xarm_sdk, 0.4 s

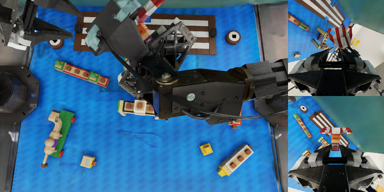R 51 -5 285, 68 7 -73, 56 -70 45, 31. L 83 159 323, 8 -74 -67, 46 -57 68, 43. Camera -138 9 678, 20 0 -98, 1 -100 0
right.set_servo_cartesian([50.7, -4.8, 285.1, 148.3, -30.5, 56.2])
right.set_gripper_position(421)
left.set_servo_cartesian([83.1, 158.8, 323.4, 134.5, 17.2, 22.5])
left.set_gripper_position(583)

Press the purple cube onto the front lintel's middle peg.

right.set_servo_cartesian([60.3, -4.9, 272.1, 159.4, -31.2, 41.6])
right.set_gripper_position(0)
left.set_servo_cartesian([85.2, 207.7, 278.8, 145.3, 7.8, 23.2])
left.set_gripper_position(581)
